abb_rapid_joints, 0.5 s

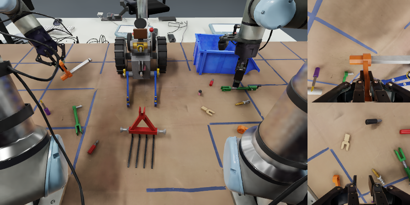R joints 76 -92 123 -114 -93 -74, 403 -356 136, -15 -1 -99, 86 -49 -12, 27. L joints -68 -112 -97 -84 71 -10, 543 349 127, -22 -44 -87, 61 -76 23, 11. Camera -127 -1 562, 71 -5 -70, -5 -100 1
T_ROB_R: MoveAbsJ [75.6,-92.4,122.9,-113.7,-93.2,-74.4], vmax, fine, tool0;
T_ROB_R: g_MoveTo 26.5;
T_ROB_L: MoveAbsJ [-68.2,-112.0,-96.6,-84.4,70.9,-9.7], vmax, fine, tool0;
T_ROB_L: g_MoveTo 10.6;

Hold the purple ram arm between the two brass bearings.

T_ROB_R: MoveAbsJ [79.3,-73.1,121.1,-115.1,-127.8,-56.0], vmax, fine, tool0;
T_ROB_R: g_MoveTo 26.4;
T_ROB_L: MoveAbsJ [-76.6,-89.9,-130.7,-27.7,69.3,-6.3], vmax, fine, tool0;
T_ROB_L: g_MoveTo 0.0;
